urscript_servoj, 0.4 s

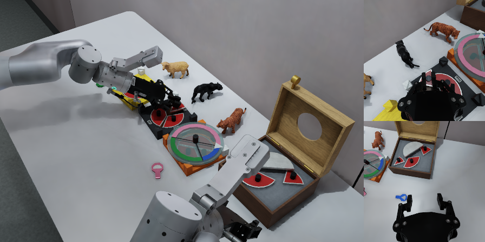R joints 17 75 -24 -117 91 43 -24, 475 -304 153, 68 18 -71, 25 -97 0, 56. L joints -31 26 36 -73 -25 26 -13, 623 101 45, 73 -47 -49, -58 -81 -9, 12. Camera 203 -529 717, 41 58 -70, 82 -57 0
servoj([0.2915, 1.3032, -0.4107, -2.0452, 1.5907, 0.7437, -0.4211]) # right
rq_move(54) # right
servoj([-0.5482, 0.4455, 0.6237, -1.2758, -0.4383, 0.4572, -0.2319]) # left
rq_move(214) # left

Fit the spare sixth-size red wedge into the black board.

rq_move(48) # right
servoj([-0.5422, 0.4521, 0.6148, -1.2742, -0.4296, 0.4455, -0.2352]) # left
rq_move(255) # left
